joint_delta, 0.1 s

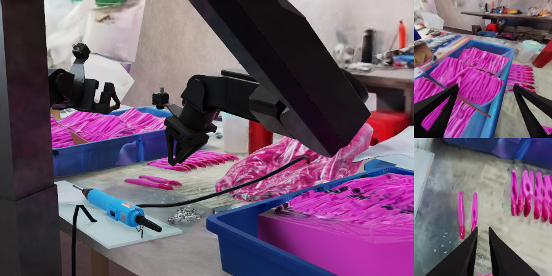R joints -40 22 62 -87 -45 26 64, 400 7 51, 9 45 -89, 98 -19 0, 19. L joints -1 -5 1 114 6 0 -43, 442 225 148, 93 -1 -36, -1 -100 0, 99. Camera -638 -529 342, 89 40 -21, 41 -91 0

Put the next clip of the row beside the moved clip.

R453424501600498513495499
